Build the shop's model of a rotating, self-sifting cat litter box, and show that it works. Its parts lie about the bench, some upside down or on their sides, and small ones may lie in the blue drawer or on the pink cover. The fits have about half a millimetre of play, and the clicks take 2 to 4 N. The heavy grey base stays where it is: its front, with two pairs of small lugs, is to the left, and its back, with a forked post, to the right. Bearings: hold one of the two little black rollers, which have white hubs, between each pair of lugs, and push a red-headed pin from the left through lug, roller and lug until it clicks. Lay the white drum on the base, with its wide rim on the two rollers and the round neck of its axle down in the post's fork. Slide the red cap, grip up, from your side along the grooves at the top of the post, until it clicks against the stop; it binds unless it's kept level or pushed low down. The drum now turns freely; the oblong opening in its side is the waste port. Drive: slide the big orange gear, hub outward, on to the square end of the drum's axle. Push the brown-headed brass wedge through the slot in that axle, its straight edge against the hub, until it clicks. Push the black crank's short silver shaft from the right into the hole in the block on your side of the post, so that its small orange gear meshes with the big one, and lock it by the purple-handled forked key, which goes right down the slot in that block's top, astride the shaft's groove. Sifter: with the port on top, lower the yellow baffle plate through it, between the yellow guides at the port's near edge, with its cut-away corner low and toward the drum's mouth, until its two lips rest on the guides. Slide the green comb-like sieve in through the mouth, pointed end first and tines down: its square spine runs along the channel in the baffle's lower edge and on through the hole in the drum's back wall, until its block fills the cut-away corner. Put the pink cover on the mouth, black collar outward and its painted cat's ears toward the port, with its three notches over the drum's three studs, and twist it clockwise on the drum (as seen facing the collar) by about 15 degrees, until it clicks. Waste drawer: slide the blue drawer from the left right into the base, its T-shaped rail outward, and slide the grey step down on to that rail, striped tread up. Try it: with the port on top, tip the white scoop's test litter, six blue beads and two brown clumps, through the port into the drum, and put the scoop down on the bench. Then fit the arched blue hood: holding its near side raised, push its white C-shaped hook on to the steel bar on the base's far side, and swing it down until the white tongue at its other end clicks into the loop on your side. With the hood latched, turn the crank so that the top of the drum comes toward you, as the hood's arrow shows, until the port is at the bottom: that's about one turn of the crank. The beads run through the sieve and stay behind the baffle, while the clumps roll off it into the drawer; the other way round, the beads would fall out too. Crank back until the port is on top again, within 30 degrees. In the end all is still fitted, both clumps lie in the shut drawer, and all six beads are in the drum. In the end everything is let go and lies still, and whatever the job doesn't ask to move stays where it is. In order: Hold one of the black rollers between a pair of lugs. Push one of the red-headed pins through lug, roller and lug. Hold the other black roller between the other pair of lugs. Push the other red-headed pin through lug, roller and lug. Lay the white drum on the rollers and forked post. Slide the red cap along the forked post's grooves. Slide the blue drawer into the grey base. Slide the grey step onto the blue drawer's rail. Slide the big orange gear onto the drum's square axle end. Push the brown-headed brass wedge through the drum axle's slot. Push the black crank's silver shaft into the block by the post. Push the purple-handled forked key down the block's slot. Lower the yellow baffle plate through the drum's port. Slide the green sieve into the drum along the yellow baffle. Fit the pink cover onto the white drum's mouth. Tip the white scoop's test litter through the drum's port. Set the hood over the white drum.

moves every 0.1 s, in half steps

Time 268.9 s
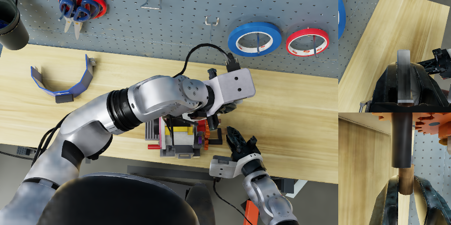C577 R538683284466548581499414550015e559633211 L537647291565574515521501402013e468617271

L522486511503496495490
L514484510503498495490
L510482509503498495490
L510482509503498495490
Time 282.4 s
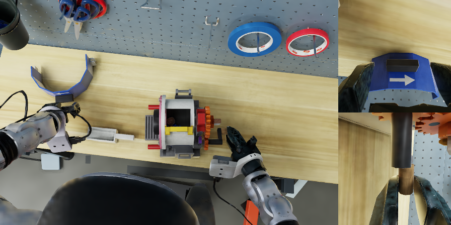C577 R538683284466548581499414550015e559633211 L433690299495587549401501488067e422614252

L496500501
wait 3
L498508511
L495514519
L497512519
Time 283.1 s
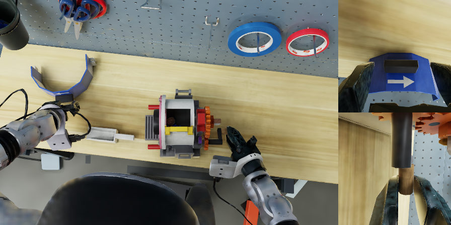C577 R538683284466548581499414550015e559633211 L433691301494587549401500488067e423615253

L499510516
L501510516
L503512518
L501510516
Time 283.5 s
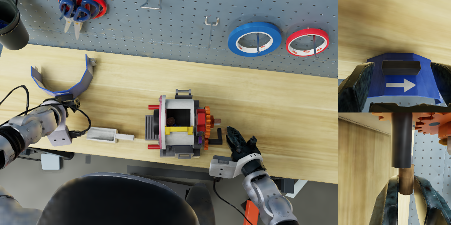C577 R538683284466548581499414550015e559633211 L432693304495587549401501488067e425617255

L502508514
L502508514
L502508514
L502506512
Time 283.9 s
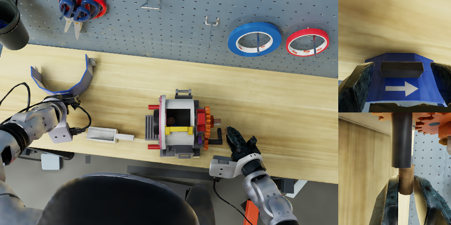C577 R538683284466548581499414550015e559633211 L432695306494587549401500488067e427619256

L503502508
L505500505
L507500503500500500460
L507500503500500500460
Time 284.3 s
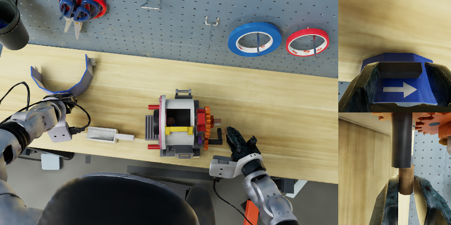C577 R538683284466548581499414550015e559633211 L431695306494587549401500488049e428619256

L509500503500500498460
L507500503500502498460
L504500501500500498460
L502500502500500500460
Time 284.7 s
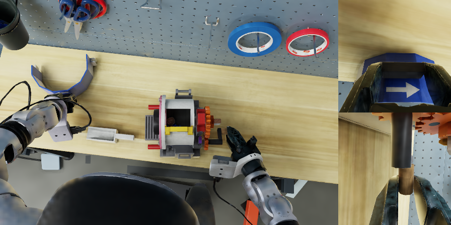C577 R538683284466548581499414550015e559633211 L432695306494587549401500488046e427619256

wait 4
L498490490
L497478482
L500466464
L504460453
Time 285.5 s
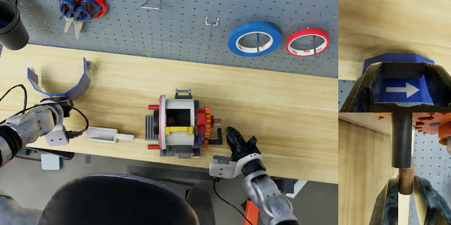C577 R538683284466548581499414550015e559633211 L430691302493587548401498489046e424615254

L522450448494492491490
L541442451489486484490
L572424458473470470490
L597414462457456460490
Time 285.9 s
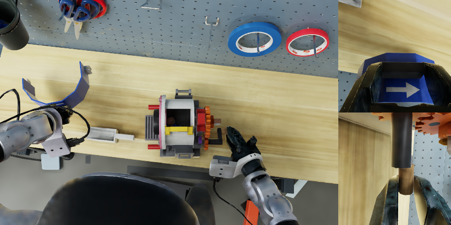C577 R538683284466548581499414550015e559633211 L437680294495592538403505476046e418607251

L616406463448450454490
L615402461444448452490
L611396460444448452490
L609390462444446452490
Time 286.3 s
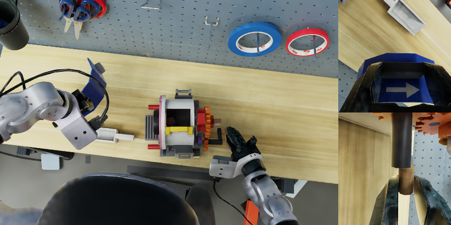C577 R538683284466548581499414550015e559633211 L456663288513599509419515443046e419603255

L615394471443446450490
L616398479443444450490
L614410494444444452490
L608418507442444455490
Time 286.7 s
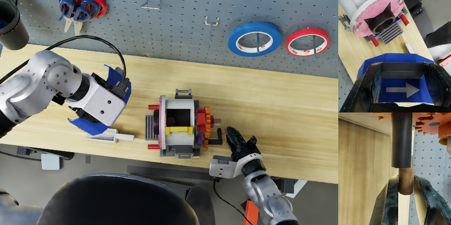C577 R538683284466548581499414550015e559633211 L477646286541590486447511416046e425604261

L609428521442444455490
L606434529442444455490
L607442533444444454490
L605446538444442456490e560520531
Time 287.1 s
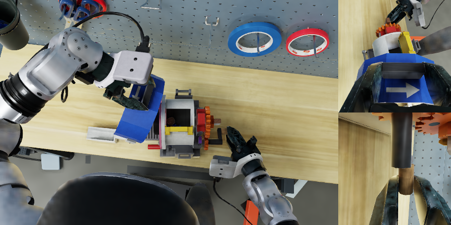C577 R538683284466548581499414550015e559633211 L497637291569569477478489403046e436609269

L595460535451448459490
L582472531456456465490
L558486523469470473490
L539496516479478481490
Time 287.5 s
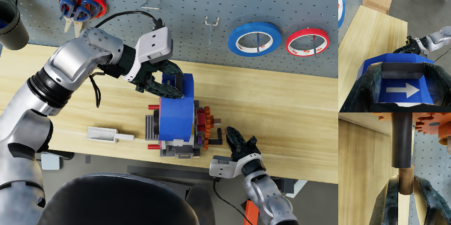C577 R538683284466548581499414550015e559633211 L511635296584550482499467405046e444614271

L518504511492488487490
L511504504496496490490
L505500503501500494490
L506498499
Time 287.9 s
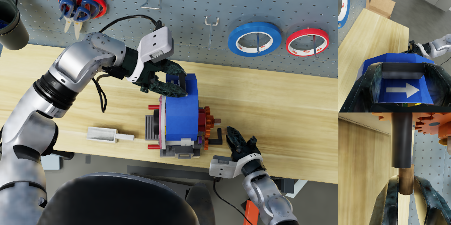C577 R538683284466548581499414550015e559633211 L512637297587547483502464407046e445616270

L504496497
L504494497
L504492499
L504492499
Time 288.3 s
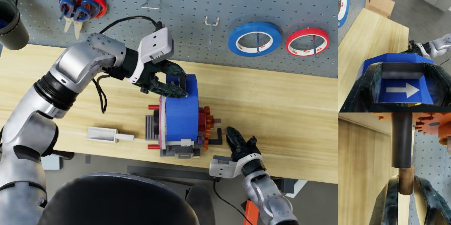C577 R538683284466548581499414550015e559633211 L512637297587547483501464407046e445616270

L504492499
L504492499
L504492499
L502494500
L502496500
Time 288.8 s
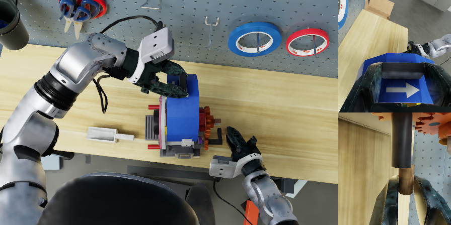C577 R538683284466548581499414550015e559633211 L512637296587546483500464407046e446616270

hold
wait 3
L500504498
L501510494
L501510492
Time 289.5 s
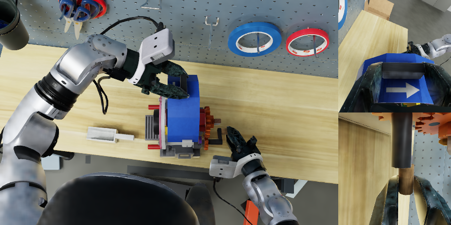C577 R538683284466548581499414550015e559633211 L513637296587546483500465407046e445617270

L499512492
L499514492
L499514492
L499514492502500502490
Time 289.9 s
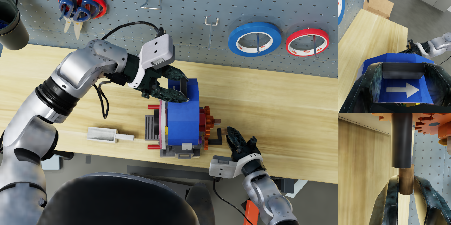C577 R538683284466548581499414550015e559633211 L513639294587546483500465406046e445618269

L499516492
L499514494
L499518494
L499520492
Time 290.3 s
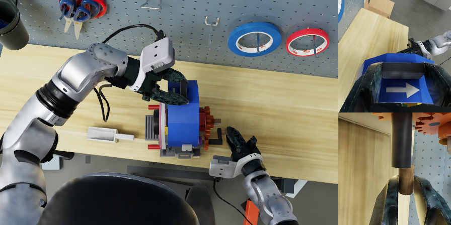C577 R538683284466548581499414550015e559633211 L513640294587546484500466406046e445619268

L499518492
L499518494
L501518494
L499518494
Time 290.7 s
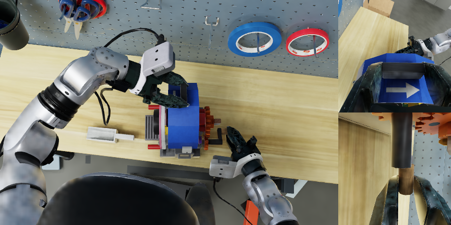C577 R538683284466548581499414550015e559633211 L513642293587546483500466406046e444620267

L497518496
L498516500
L497516505
L495516507
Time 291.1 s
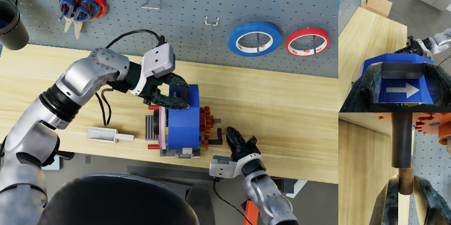C577 R538683284466548581499414550015e559633211 L513643293588545482498465406046e445621267

L495514509
L496510513
L497510517503496504490
L497510517503496504490
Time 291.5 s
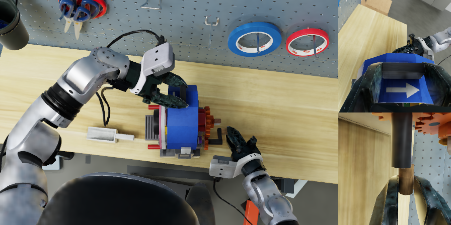C577 R538683284466548581499414550015e559633211 L513644293587545481498463407046e446621268

L496508515505496503490
L496508515505494503490
L496508513505494503490
L496508513505494503490
L496508513505494503490
L496508513505494503490
L496508513505494503490
L496508513505494503490
L497506507505494503490
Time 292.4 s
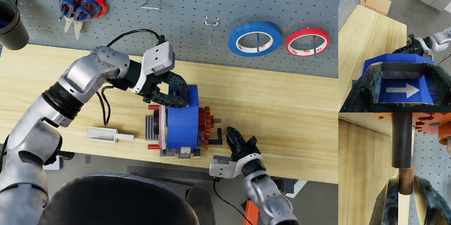C577 R538683284466548581499414550015e559633211 L513644293587544480498464407046e446621268

L496504501505494505490
L496502501505494505490
L493500497503496504490
L493498495
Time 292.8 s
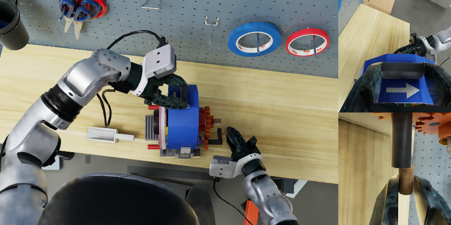C577 R538683284466548581499414550015e559633211 L513645293587547484501467405046e445621267

L493498495
L497498492
L497498494
L497498494
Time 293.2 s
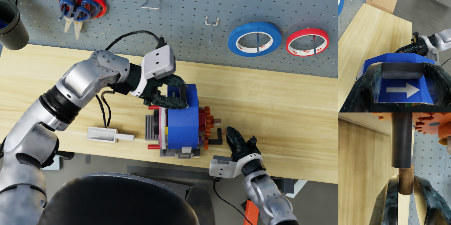C577 R538683284466548581499414550015e559633211 L513645293586548486502469405046e444621267

L497498494
L497498496
L499500496
L499502496
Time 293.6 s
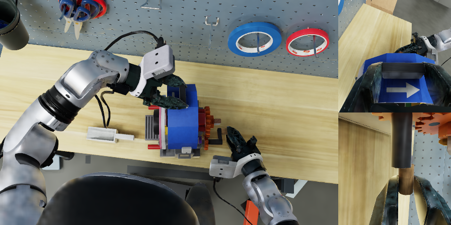C577 R538683284466548581499414550015e559633211 L512645293587548485502468405046e444621267

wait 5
L500502502
L501502504
L503504506
L503502506
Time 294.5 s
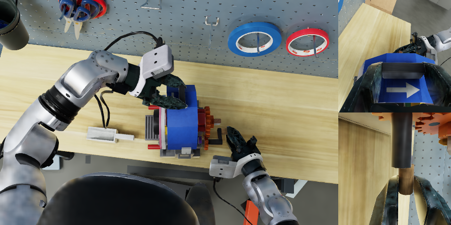C577 R538683284466548581499414550015e559633211 L512645293587547485502466406046e444621267

L503502508
L501502508
L503502506
L503502504
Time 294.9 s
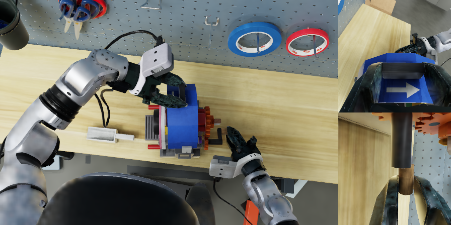C577 R538683284466548581499414550015e559633211 L512645294587546484502465406046e445621267

hold
hold
hold
L500500500500500500490
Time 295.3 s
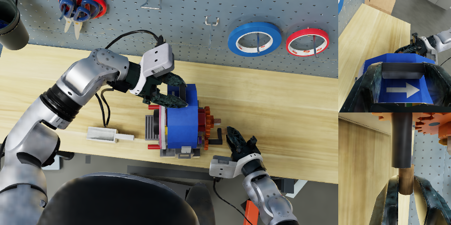C577 R538683284466548581499414550015e559633211 L513645294587546484501466406046e445621267

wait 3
L501500504
L501498504
L499498506
L501498506
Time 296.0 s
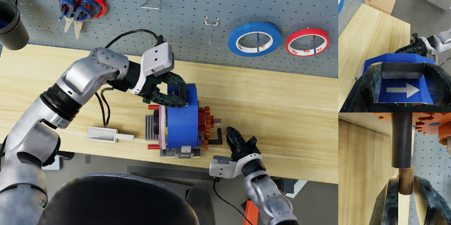C577 R538683284466548581499414550015e559633211 L512645294587546484501465406046e445621267

L499500508
L499502508502500502490
L499502508
L499502506502500502490
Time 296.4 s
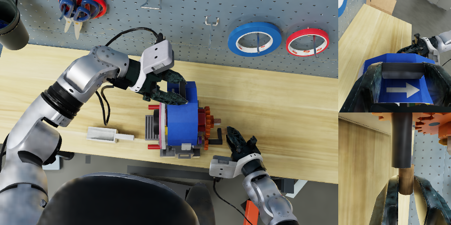C577 R538683284466548581499414550015e559633211 L512645295587546484501465406046e446620268

L497502509502498502490
L497502509505498503490
L497502509
L497502509
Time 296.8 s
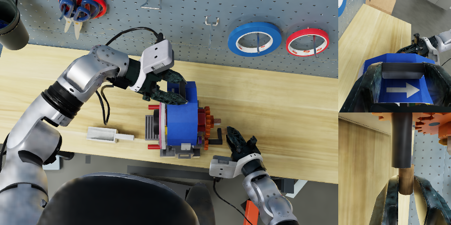C577 R538683284466548581499414550015e559633211 L512645295587546484501465406046e446620268

L497502509
L497502509
L497502509
L497502509
L497502507
L497502507
L498502500506498501490
L499504494510498500490
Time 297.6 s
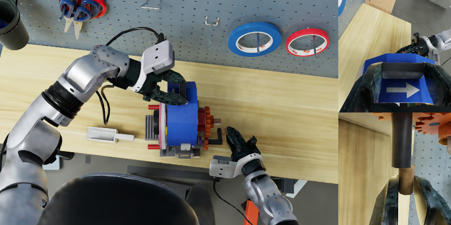C577 R538683284466548581499414550015e559633211 L513645295587547484500467406046e446620268

L498504490512498500490
L498504490512500498490
L498504488512500498490
L498504486512500498490
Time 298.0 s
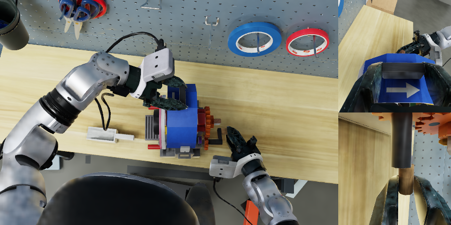C577 R538683284466548581499414550015e559633211 L513646293587548487500474404046e443622266

L500504486512500500490
L500506486512500500490
L499506484514500500490
L499506484514502498490
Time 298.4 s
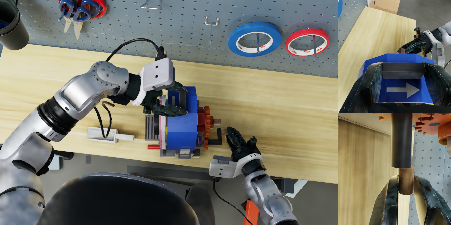C577 R538683284466548581499414550015e559633211 L513647291587549491500481402046e441624263

L499506484514502500490
L500506486512500500490
L500506486512500500490
L500506486512500498490
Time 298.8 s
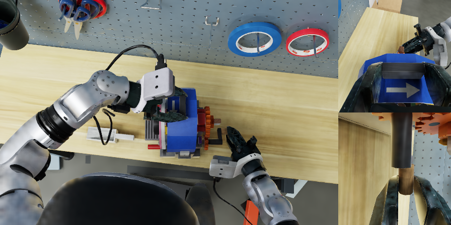C577 R538683284466548581499414550015e559633211 L513649288587549495500489401046e440625261

L498506486512500498490
L500506488512500500490
L500508488512502500490
L498508488510502500490
